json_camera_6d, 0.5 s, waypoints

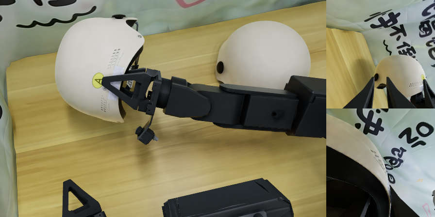R -99 -51 524, -97 -22 -11, 4 30 -95, 22. L -180 152 546, -49 -79 36, 28 -53 -80, 18. Camera 726, 0 -31 -95
{"right": {"position": [-0.099, -0.051, 0.524], "rotation": [-0.242, 0.928, 0.284, 0.041, 0.302, -0.952], "gripper": 0.022}, "left": {"position": [-0.180, 0.152, 0.546], "rotation": [-0.826, 0.291, -0.483, 0.279, -0.533, -0.798], "gripper": 0.018}}

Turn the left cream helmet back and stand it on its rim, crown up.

{"right": {"position": [-0.106, -0.070, 0.535], "rotation": [-0.520, 0.854, 0.030, 0.213, 0.164, -0.963], "gripper": 0.000}, "left": {"position": [-0.180, 0.152, 0.546], "rotation": [-0.826, 0.291, -0.483, 0.279, -0.534, -0.798], "gripper": 0.020}}
